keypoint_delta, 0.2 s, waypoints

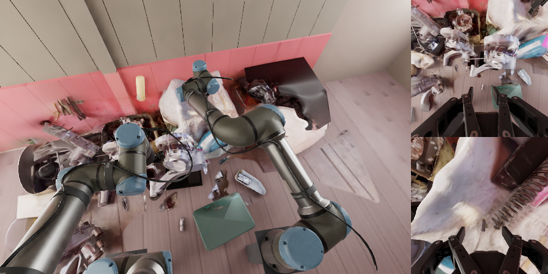R -28 981 850, 0 100 0, 63 0 77, 88. L -230 763 336, -5 99 16, 95 0 31, 51. Camera 1387, 0 85 53, 100 0 0

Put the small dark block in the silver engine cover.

R496504498502500500501500500 L500500499504500504496500500
